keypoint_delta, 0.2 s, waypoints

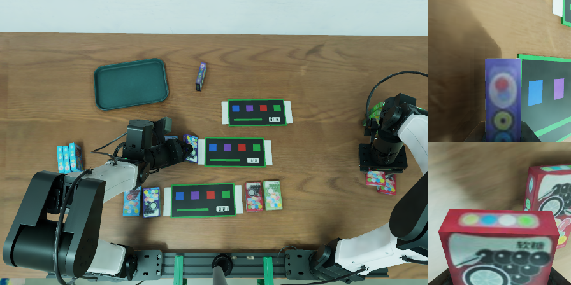R 454 732 178, 29 93 -22, 93 -33 -14, 46. L -72 763 249, 64 66 41, 71 -70 1, 16. Camera 799, 1 94 33, 100 -1 0

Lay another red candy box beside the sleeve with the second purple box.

R500500500504499499496501501 L501499502496501502503495502
